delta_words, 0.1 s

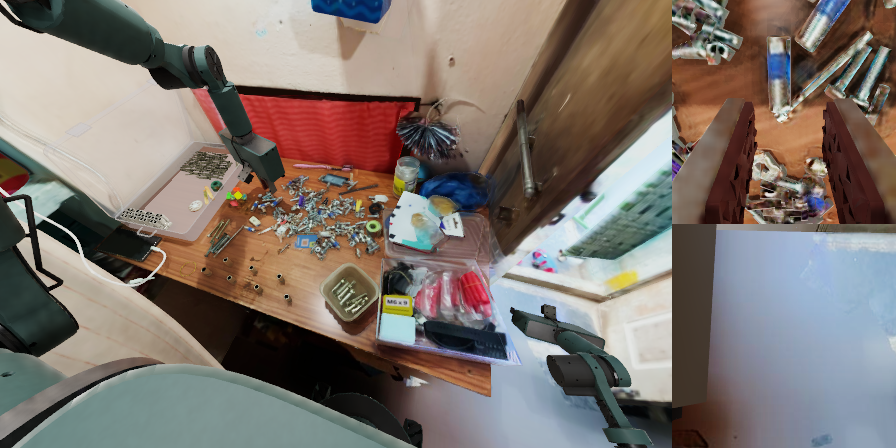R 516 775 183, 21 81 55, 94 -2 -33, 86. L -216 404 431, 1 100 1, -77 0 63, 19. Base. Head 20 55. Camera 467, -8 80 59, 100 10 0

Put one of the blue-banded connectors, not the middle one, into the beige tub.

R right 0 tipaway 0 L right 2 down 31 near 2 ccw 2 close 1 B500500500
